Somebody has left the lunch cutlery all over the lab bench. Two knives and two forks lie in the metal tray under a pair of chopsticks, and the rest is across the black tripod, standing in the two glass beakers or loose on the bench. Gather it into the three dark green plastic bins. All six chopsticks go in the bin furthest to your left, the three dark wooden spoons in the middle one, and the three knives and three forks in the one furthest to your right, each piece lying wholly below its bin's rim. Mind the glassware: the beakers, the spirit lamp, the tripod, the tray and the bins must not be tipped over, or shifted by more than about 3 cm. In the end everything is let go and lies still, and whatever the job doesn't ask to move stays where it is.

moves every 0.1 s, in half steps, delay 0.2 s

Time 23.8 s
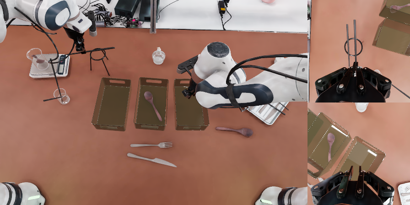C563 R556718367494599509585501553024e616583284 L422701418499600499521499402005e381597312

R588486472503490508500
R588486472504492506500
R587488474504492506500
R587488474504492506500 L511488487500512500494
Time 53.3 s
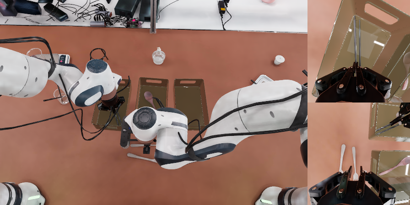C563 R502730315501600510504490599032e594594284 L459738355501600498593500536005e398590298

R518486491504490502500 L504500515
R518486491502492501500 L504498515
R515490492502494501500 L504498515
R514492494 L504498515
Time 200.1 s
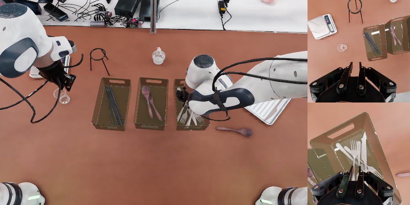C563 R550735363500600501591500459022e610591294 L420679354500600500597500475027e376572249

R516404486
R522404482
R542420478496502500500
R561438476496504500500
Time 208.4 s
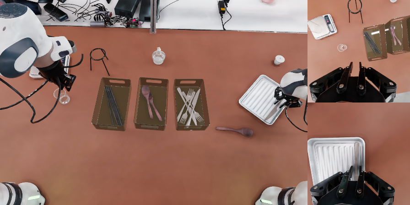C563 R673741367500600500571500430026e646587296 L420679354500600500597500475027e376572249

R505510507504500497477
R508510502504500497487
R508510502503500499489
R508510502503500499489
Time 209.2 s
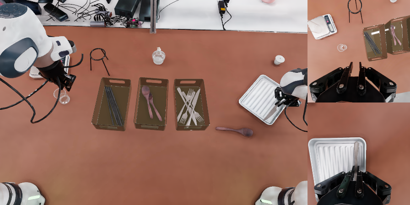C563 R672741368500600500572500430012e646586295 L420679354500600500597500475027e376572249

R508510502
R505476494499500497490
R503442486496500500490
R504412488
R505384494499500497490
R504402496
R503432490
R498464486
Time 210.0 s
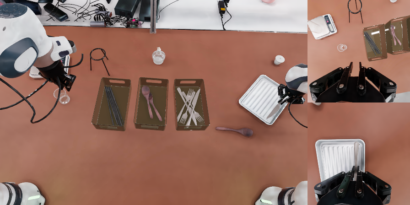C563 R673731368498600499572501431012e646584291 L420679354500600500597500475027e376572249

R498486481
R499494479
R500494482
R502492483
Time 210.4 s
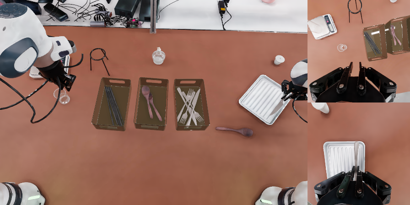C563 R672727369498600500572501431012e645581287 L420679354500600500597500475027e376572249

R500490487
R501488489
R500488491
R500488491
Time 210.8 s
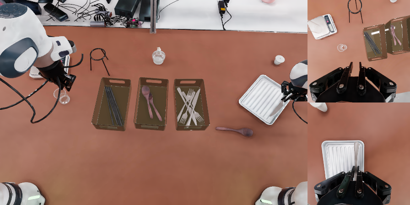C563 R673728368499600499572500431012e645581287 L420679354500600500597500475027e376572249

R499490493
R499492493
R499492493
R499494493
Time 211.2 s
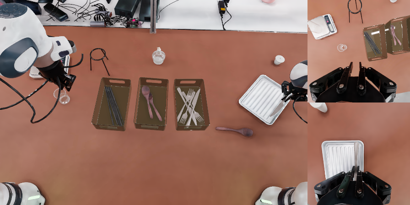C563 R673727367500600499572499430012e645581286 L420679354500600500597500475027e376572249

R499492493
R500492496
R500492496
R500494496
R500494496
R500494496
R500494496
R500494496
R500494496
R500494496
R499496497
hold
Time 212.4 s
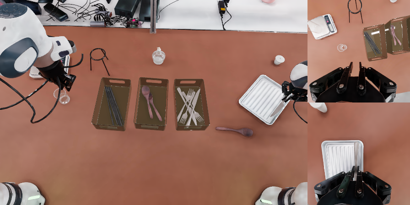C563 R673727367500600499571499430012e644581286 L420679354500600500597500475027e376572249

hold
hold
hold
R481494502500498500490
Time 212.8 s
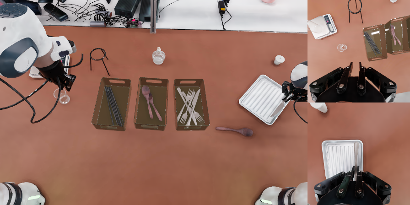C563 R672726366500600499572499430012e644580285 L420679354500600500597500475027e376572249

R461484503500496500490
R438480503500494500490
R424478500500494500490
R419480498499494502490
R418482495499494502490
R420484494499492502490
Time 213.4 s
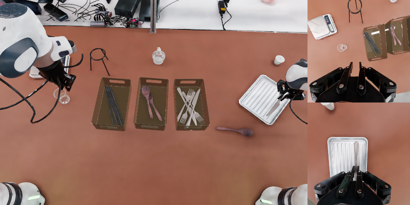C563 R663724367501600500574499432012e642579283 L420679354500600500597500475027e376572249

R422484495499492502490
R422484495499492502490
R422484495499494502490
R424484496497494501490
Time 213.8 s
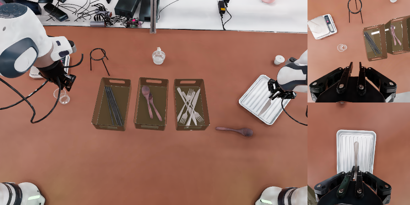C563 R651722367501600500576500435012e639578280 L420679354500600500597500475027e376572249

R424484496497494501490
R423484498498494499490
R423484498498492499490
R421486497497492501490
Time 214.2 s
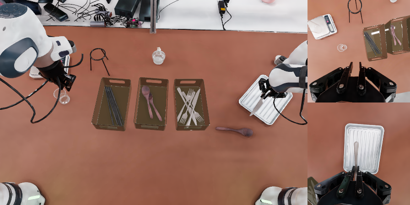C563 R639720368501600500578500438012e637577278 L420679354500600500597500475027e376572249

R421486497497494501490
R423486498499494502490
R424484500499494502490
R424484500497492501490
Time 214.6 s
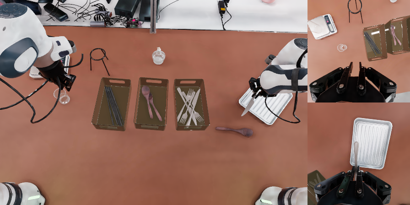C563 R628718367501600500581500441012e634576276 L420679354500600500597500475027e376572249

R423484502497492501490
R421482506498494499490
R420482508498494499490
R420482509498494499490
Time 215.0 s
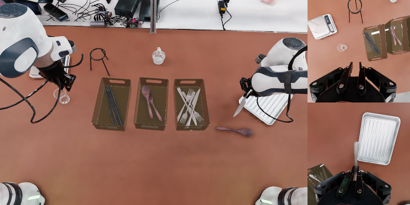C563 R616716366500600501583500444012e632576275 L420679354500600500597500475027e376572249

R420484509497494501490
R421484510497492501490
R421486510497492501490
R419490511496492500490
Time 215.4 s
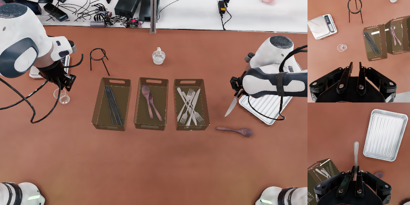C563 R605714366501600501585500447012e630576274 L420679354500600500597500475027e376572249

R418492513496494500490
R415498514496494500490
R414502516496494500490
R414506516496492500490
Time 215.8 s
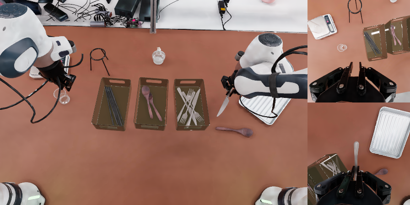C563 R594711366500600502587501450012e628576274 L420679354500600500597500475027e376572249

R414508516496492500490
R413510517496492500490
R412512517496494500490
R412512517496494500490
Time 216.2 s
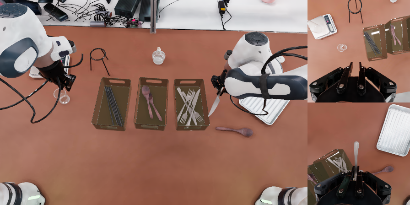C563 R582710366500600502589501454012e625577276 L420679354500600500597500475027e376572249

R410512516496494500490
R410512516496494500490
R410514516494492499490
R412524515494492499490
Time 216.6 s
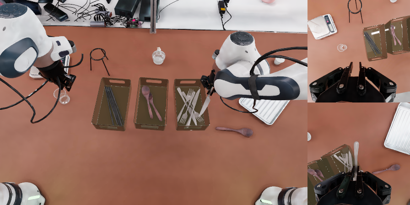C563 R571710366500600502590501457012e622579279 L420679354500600500597500475027e376572249

R414532516496494500490
R429554516496496500490
R444570515
R461584516
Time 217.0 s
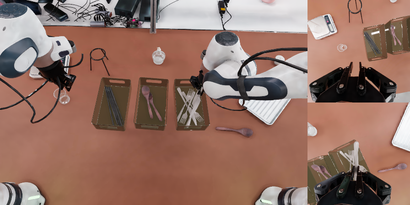C563 R560712366501600502592500460012e618581283 L420679354500600500597500475027e376572249

R471588519
R477570520
R480564519
R481556520
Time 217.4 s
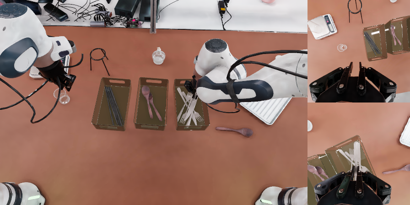C563 R558722366502600501592499460012e615585288 L420679354500600500597500475027e376572249

R484552519
R485548517
R485544517
R485538517
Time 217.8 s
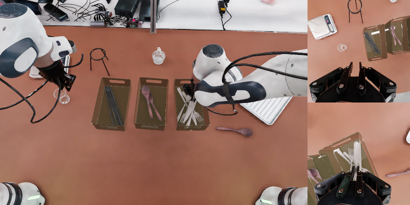C563 R558728366502600500592499461012e613588292 L420679354500600500597500475027e376572249

R483536516
R483534516
R483534516
R486534515
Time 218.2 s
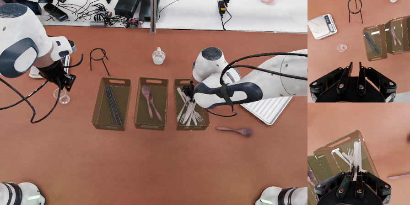C563 R557731366501600500592499461012e612589294 L420679354500600500597500475027e376572249

R486530515
R486524515
R486520515
R486516515
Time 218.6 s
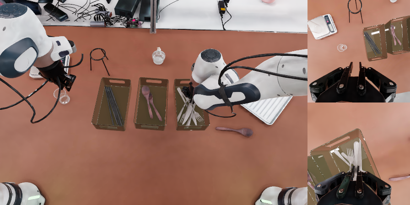C563 R557733366501600500592499461012e612590295 L420679354500600500597500475027e376572249

R486516515
R488516514
R490514511
R490512511
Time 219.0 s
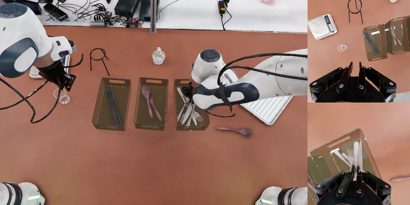C563 R557734367501600500592499460012e612591295 L420679354500600500597500475027e376572249

R491510509
R491510509
R492510507
R492510507
R492510507
R492510507
R492510507
R492510507
R495508506
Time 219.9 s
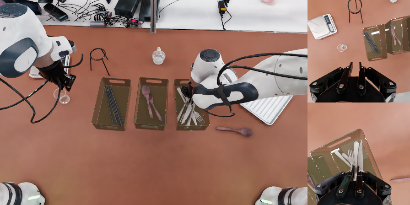C563 R556734367501600500592499460012e611591296 L420679354500600500597500475027e376572249

R496506504
R496502503
hold
hold
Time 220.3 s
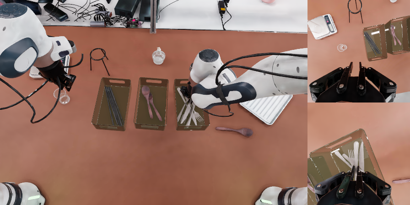C563 R556735368501600500592499460012e611592297 L420679354500600500597500475027e376572249

hold
hold
R501500498500500500514
R501500498500500500513
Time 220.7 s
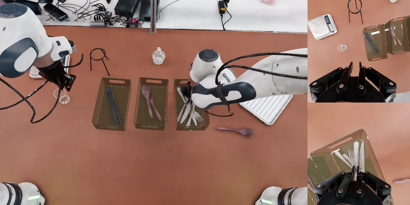C563 R555735368501600500592500460012e611592297 L420679354500600500597500475027e376572249

R501500498500500500512
hold
hold
hold
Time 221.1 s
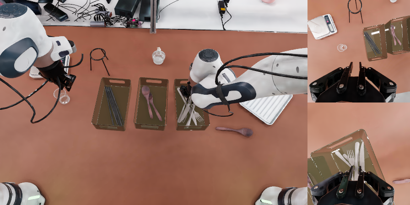C563 R555735368501600500592500460024e611592297 L420679354500600500597500475027e376572249

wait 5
R501476498
R501454498
R501430498
R503412495
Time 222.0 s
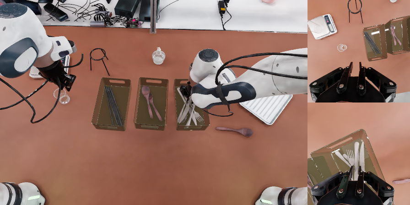C563 R555734369500600501592500460024e611592296 L420679354500600500597500475027e376572249

R512406484496506500500
R517408475494512499500
R534426459493524501500
R549442446493534501500
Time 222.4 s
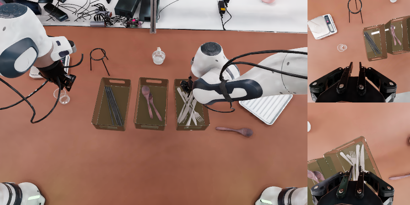C563 R556723370501600502591500458024e613588291 L420679354500600500597500475027e376572249

R566464434491544500500
R576478428491548500500
R578484427491550500505
R578486427491552500505
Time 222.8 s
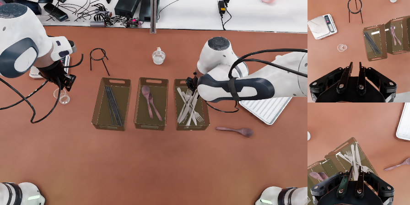C563 R561718365501600500581499442024e617583285 L420679354500600500597500475027e376572249

R575486430493552501505
R572484431493552501500
R572484431495552502500
R569484432496554500500
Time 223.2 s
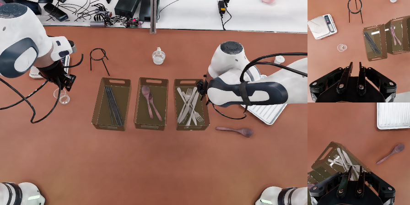C563 R572718357502600496563496423030e621579279 L420679354500600500597500475027e376572249

R569492434497552501500
R568498435497552501500
R565508436497550501505
R563516440497548501505
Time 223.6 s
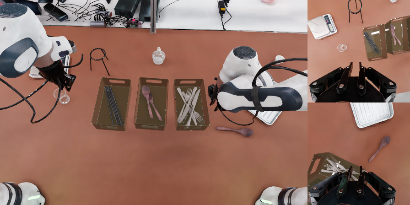C563 R581718350502600493541493409030e624576273 L420679354500600500597500475027e376572249

R562522442497548501500
R559524444497546501500
R543516459497534501500
R537512462497530501500
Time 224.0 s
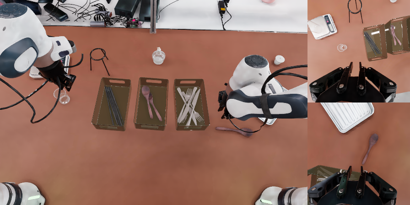C563 R590722343501600491518491402035e627575270 L420679354500600500597500475027e376572249

R532510467499528502500
R531508469499526502500
R529506472499522502500
R526504475499518502500
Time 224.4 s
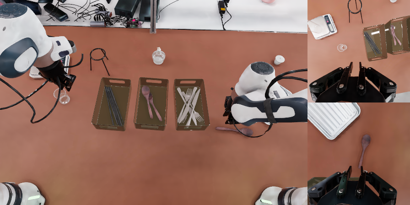C563 R595726338501599490504490401035e628575269 L420679354500600500597500475027e376572249

R521502479499516502500
R519500480501516503500
R515498483501514503500
R516498481501514503500
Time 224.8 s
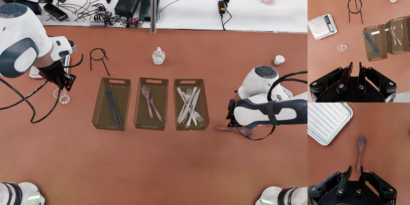C563 R598728336500599489496489401035e628574269 L420679354500600500597500475027e376572249

R516498481500512500500
R514496485499510502500
R510494489501506503500
R508492493
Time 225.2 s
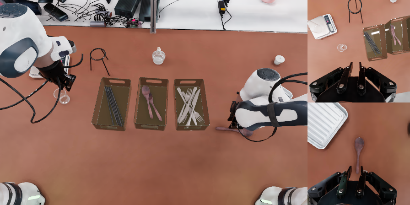C563 R599729334500599488490489401035e629574269 L420679354500600500597500475027e376572249

R506492492
R506492492
R504490491
R504490493
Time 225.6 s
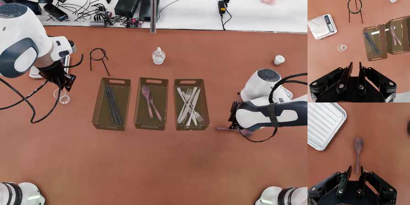C563 R600729334500599489490489401035e629574268 L420679354500600500597500475027e376572249

R504490493
R504490493
R504492493
R504492493
R504492493
R504492493
R503494495
R503494495
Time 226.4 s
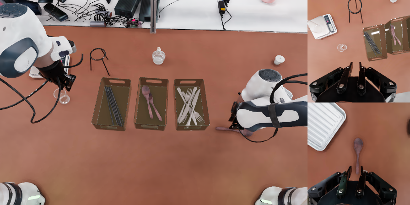C563 R600728334500599489489489401035e629574268 L420679354500600500597500475027e376572249

R503494495
R503496495
R503496495
R503496495
R503494495
R503494495
R502494496
R500496496
R500496496
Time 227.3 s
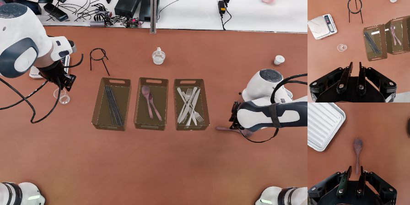C563 R600728334499599489488489401035e629574267 L420679354500600500597500475027e376572249

R500496496
R493514496502502501500
R487530498502504501500
R486544497
R482554496500506500500
R485554495
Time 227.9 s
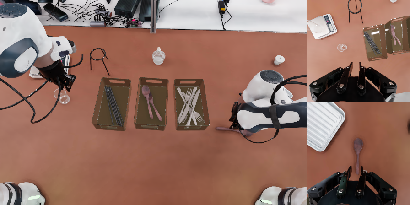C563 R600730334499600491487491401035e629574269 L420679354500600500597500475027e376572249

R487550496
R488542496
R488536496
R487530498
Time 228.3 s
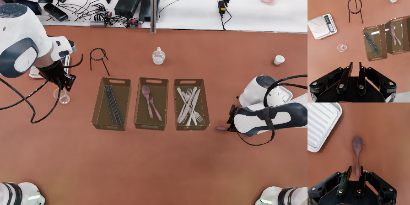C563 R599736334499600491485491401035e627576274 L420679354500600500597500475027e376572249

R487528498
R487524498
R487524500
R487520500
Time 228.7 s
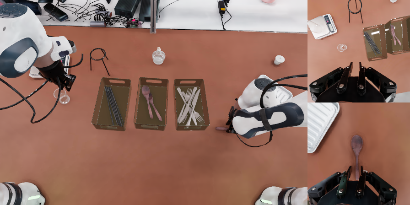C563 R599739333499600491485491402035e625577277 L420679354500600500597500475027e376572249

R487520500
R487518500
R487518503
R487516503499498502465
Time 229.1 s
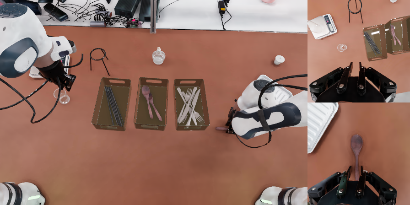C563 R599740333499600491485491402035e625578278 L420679354500600500597500475027e376572249

R487514503499498502465
R487512503499498502469
R488510501497498501478
R488510501497498501488
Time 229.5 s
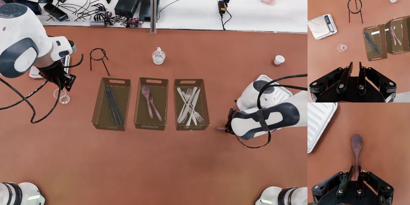C563 R599741333499600492485491402013e624578279 L420679354500600500597500475027e376572249

R488510501497498501489
R488510501497498501489
R488510501497498501489
R488510501
R490510502
R493510501
